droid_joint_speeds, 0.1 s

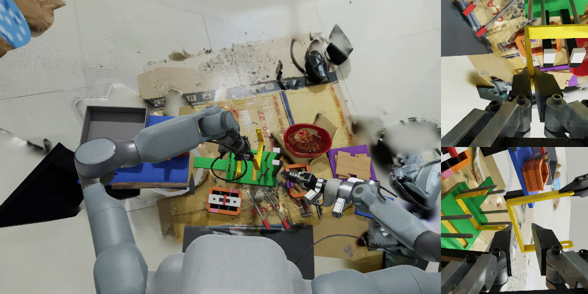R joints -7 18 -77 87 -42 33 32, 401 -207 289, 34 85 -40, 29 31 90, 20. L joints -10 -64 63 -83 143 -35 -48, 444 -86 314, -12 -50 -86, 99 -12 -7, 5. Camera 71 31 1518, 33 1 -95, 6 -100 1

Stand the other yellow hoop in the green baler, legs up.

[0.01, 0.00, 0.00, 0.02, 0.00, 0.00, -0.01, 0.79, 0.10, -0.15, 0.42, 0.23, -0.30, 0.30, 0.55, 1.00]
